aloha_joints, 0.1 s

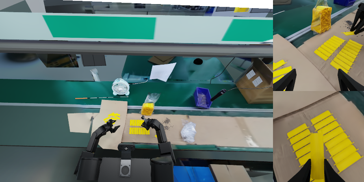R joints -23 18 13 -86 -43 46 74, 455 -119 100, 28 60 -75, 86 -50 -7, 20. L joints 8 -24 -8 98 36 -37 -35, 439 134 145, 61 -72 -33, -76 -65 1, 66. Camera -127 -50 1264, 67 0 -75, 1 -100 1
[0.144, -0.421, -0.143, 1.712, 0.620, -0.646, -0.613, 0.66, -0.395, 0.310, 0.221, -1.497, -0.755, 0.796, 1.300, 0.20]

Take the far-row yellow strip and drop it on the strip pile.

[0.307, -0.438, -0.273, 1.556, 0.697, -0.850, -0.613, 0.60, -0.525, 0.336, 0.390, -1.445, -0.871, 0.933, 1.264, 0.00]
